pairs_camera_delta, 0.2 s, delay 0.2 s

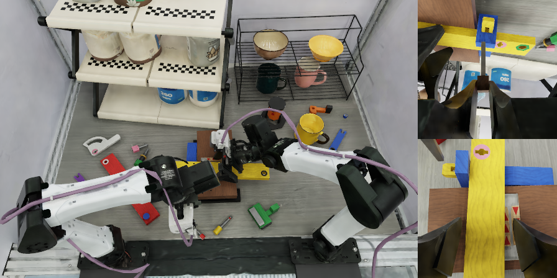R 22 87 951, -87 24 44, 2 -86 51, 67. L -62 102 849, 8 15 98, -99 9 7, 14. Camera 953, -1 -53 -85

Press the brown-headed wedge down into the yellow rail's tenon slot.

R: position x=+4 y=+7 z=+9 rotation rx=-1.5 ry=+1.7 rz=+0.3 grip=-1 | L: position x=+0 y=+0 z=+0 grip=-14
